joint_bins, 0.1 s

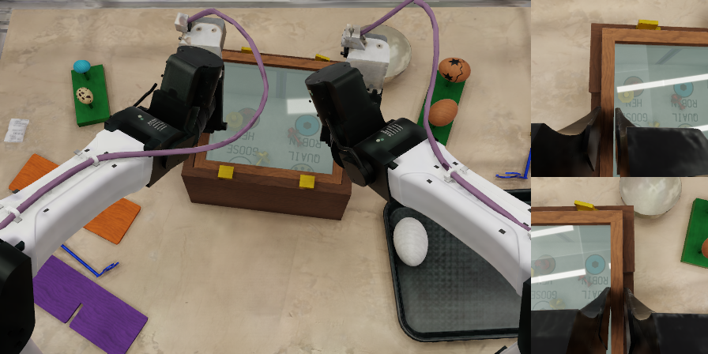R joints 34 98 71 -18 31 29, 409 -121 140, 78 -9 -62, -13 -99 -2, 15. L joints -32 103 74 -10 -18 -15, 440 90 140, 79 -12 -60, -13 -99 2, 15. Camera 0 2 855, 40 0 -92, -1 -100 0

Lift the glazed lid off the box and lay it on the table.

128 128 127 128 128 128 0 128 128 128 127 129 128 0
